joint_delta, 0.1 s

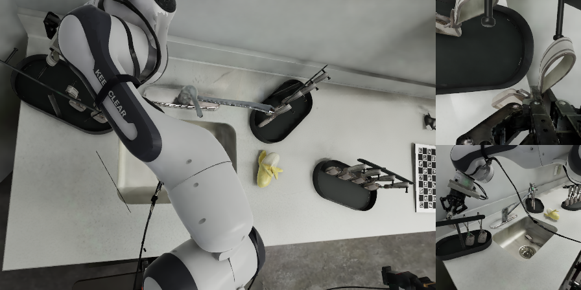R joints 3 61 24 -48 14 118 25, 786 324 313, 4 57 -82, 31 77 56, 9. Camera 441 204 1018, 15 -36 -92, -4 -93 36

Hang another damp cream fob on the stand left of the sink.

R498485505466505523500491
